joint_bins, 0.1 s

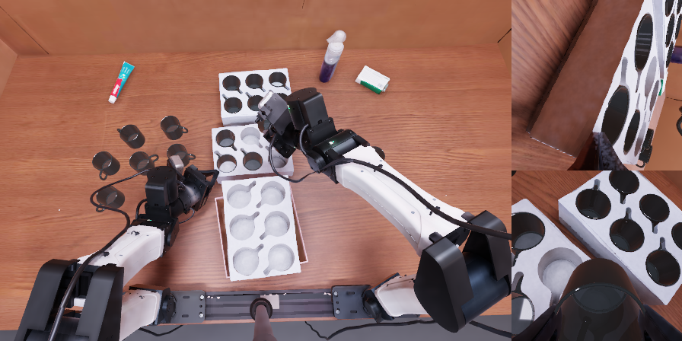R joints 28 96 66 -15 -5 -23, 404 -23 155, 59 40 -71, 72 -65 23, 47. L joints -8 84 18 29 27 -71, 313 131 66, 65 -54 -53, 40 -35 85, 0. Camera 64 30 795, 33 -1 -94, -2 -100 0

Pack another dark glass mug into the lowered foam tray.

131 145 151 105 127 124 103 128 128 128 128 128 128 0
